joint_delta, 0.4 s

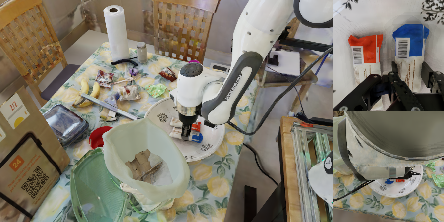R joints -35 37 14 -129 -31 162 6, 485 -151 35, -3 -1 -100, 2 100 -1, 39. Camera 441 465 902, 13 -63 -76, -98 -21 0

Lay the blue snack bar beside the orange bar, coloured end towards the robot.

R499521497516493520491461
